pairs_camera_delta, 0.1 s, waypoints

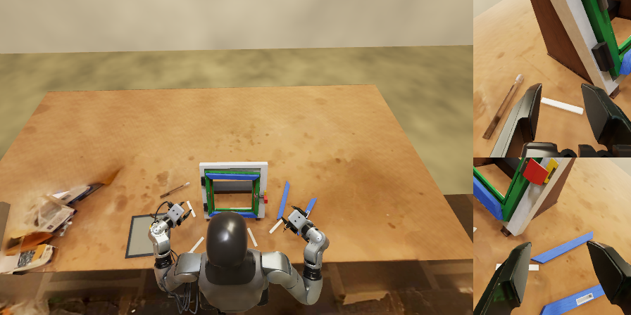R 222 237 897, -44 -35 83, 71 -70 8, 57. L -226 224 945, 49 -37 79, 73 67 -14, 42. Camera 1034, 0 -55 -84

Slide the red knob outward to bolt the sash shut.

R: position x=-26 y=-17 z=-1 rotation rx=+11.9 ry=+0.9 rz=-14.9 grip=-1 | L: position x=+50 y=+19 z=-15 rotation rx=+11.5 ry=+0.0 rz=+14.4 grip=-2
